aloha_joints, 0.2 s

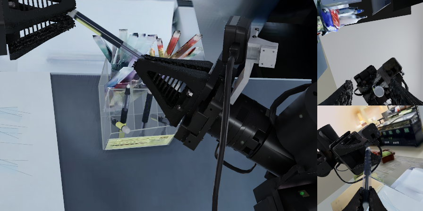R joints 7 57 25 33 -49 28, 286 -149 280, 57 82 2, 74 -51 -44, 7. L joints -31 106 65 47 52 -85, 352 -61 284, 11 -99 6, -16 4 99, 40. Camera -8 -2 717, 47 -29 -83, -14 -96 26
[-0.545, 1.856, 1.131, 0.825, 0.908, -1.491, 0.43, 0.126, 0.989, 0.443, 0.584, -0.847, 0.481, 0.08]

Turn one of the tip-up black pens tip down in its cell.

[-0.554, 1.860, 1.156, 0.807, 0.886, -1.495, 0.42, 0.126, 0.989, 0.443, 0.584, -0.847, 0.481, 0.00]
